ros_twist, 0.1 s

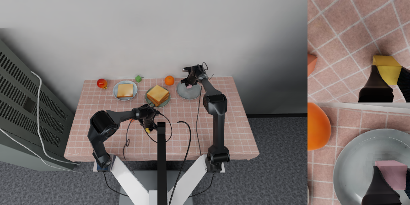R 523 -227 49, 25 4 -97, 13 -99 0, 31. L 199 62 28, -1 1 -100, -54 -84 0, 30. Camera -194 10 976, 52 2 -85, 0 -100 -2

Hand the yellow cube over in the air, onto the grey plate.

right_twist: {linear: {x: -0.001, y: -0.002, z: -0.033}, angular: {x: 0.00, y: 0.00, z: 0.00}}
right_gripper: {position: 0.026}
left_twist: {linear: {x: 0.003, y: -0.007, z: 0.096}, angular: {x: 0.00, y: 0.00, z: 0.00}}
left_gripper: {position: 0.026}
